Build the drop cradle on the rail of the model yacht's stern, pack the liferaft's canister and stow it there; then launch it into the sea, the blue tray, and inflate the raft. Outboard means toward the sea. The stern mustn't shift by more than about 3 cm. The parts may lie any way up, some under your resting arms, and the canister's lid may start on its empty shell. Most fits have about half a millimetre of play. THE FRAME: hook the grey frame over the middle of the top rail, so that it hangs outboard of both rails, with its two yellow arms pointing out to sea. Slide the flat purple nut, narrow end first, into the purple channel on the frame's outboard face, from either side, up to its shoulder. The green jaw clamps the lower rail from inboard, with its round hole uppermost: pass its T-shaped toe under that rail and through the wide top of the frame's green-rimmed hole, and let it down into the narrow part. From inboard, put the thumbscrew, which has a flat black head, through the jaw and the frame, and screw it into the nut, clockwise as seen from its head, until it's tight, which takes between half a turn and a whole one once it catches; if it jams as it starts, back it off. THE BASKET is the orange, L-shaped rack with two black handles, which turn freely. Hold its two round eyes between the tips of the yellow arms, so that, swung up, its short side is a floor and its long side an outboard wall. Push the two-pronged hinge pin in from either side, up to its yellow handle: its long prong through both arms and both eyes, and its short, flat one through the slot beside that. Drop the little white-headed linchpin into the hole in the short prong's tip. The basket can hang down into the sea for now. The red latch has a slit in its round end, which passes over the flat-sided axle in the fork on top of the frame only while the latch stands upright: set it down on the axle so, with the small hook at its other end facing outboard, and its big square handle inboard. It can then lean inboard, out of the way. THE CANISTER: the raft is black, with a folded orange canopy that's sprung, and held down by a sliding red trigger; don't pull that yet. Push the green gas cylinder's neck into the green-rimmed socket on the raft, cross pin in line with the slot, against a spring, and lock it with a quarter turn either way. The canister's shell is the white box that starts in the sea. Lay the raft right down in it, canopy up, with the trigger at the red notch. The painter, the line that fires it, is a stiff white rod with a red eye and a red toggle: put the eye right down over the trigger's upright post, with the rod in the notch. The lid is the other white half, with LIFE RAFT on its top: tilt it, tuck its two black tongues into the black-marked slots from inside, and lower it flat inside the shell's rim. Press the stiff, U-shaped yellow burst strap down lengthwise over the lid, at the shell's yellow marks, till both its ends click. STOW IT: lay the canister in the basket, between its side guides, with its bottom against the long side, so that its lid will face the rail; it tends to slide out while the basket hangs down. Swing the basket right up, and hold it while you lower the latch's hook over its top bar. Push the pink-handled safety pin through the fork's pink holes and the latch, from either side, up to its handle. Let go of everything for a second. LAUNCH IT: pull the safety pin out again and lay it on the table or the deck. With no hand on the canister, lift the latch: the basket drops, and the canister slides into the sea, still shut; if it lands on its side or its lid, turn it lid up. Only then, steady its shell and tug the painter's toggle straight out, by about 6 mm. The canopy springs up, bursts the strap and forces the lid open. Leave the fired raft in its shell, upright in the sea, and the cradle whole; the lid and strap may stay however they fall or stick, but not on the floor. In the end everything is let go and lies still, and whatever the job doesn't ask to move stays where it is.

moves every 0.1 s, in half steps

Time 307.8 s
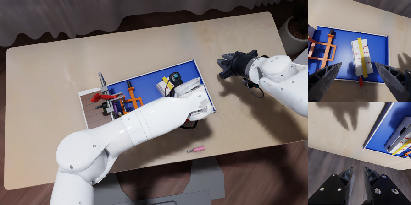C572 R558708360463570561418505444019e608615262 L520723328488592538590494543085e459660265

L512540512495484507500
L503526508495490503500e534482505
L501522506498492502500e523480505
L498516514501492504500
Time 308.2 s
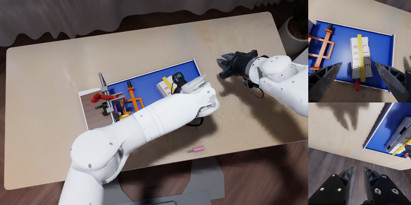C572 R558708360463570561418505444019e608615262 L522729330483592534587497550085e467658265

L505520507499492504500
L503518505498492502500
L502518502498494502500
L502516502500494502500e520488501
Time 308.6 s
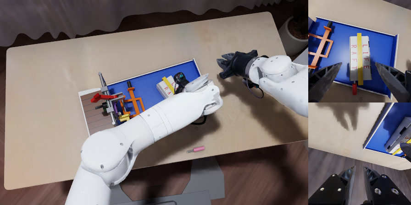C572 R558708360463570561418505444019e608615262 L523732330480593532584499554085e472658265

L504516503500496502500e522486501
L499510510501496504500
L497508504
L500504500
